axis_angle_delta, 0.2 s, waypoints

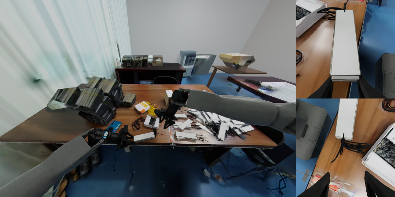R 492 -39 88, -19 38 -91, 93 35 -5, 49. L 431 153 15, 19 -82 -54, -98 -22 -1, 35. Base. Camera 154 60 534, 82 -1 -58, -1 -100 0

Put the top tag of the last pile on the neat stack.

right position: -0.3 -1.5 -0.9; rotation: 0.07 0.36 0.93 3.2; gripper: 5.1
left position: -0.1 0.0 0.0; rotation: 0.98 0.18 -0.05 0.5; gripper: 2.8
base: 0.0 0.0 0.0
